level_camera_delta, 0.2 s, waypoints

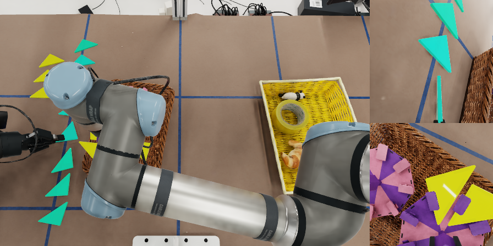R -186 652 198, 0 100 0, 42 0 -91, 27. L -415 774 234, 72 61 32, 56 -79 25, 5. Camera 812, 1 94 35, 100 -1 0

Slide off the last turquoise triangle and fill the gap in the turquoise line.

R500500500500500500473 L501500501500500500499
